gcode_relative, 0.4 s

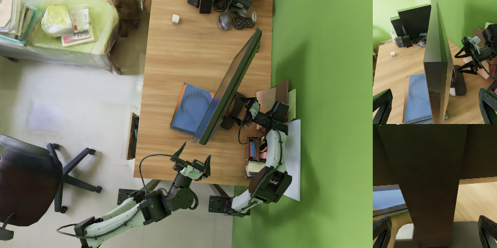R 472 -216 148, 43 82 -38, 88 -47 -2, 98. L 255 -27 352, 90 -36 -26, -40 -91 -11, 97. Camera 255 9 1111, 13 1 -99, 7 -100 0

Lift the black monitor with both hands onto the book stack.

T1 G91 G1 X5.6 Y8.8 Z-16.5 A-0.1 B-0.2 C0.0 S98.1
T2 G91 G1 X21.1 Y-8.1 Z-5.4 A-0.2 B-0.4 C0.0 S97.7
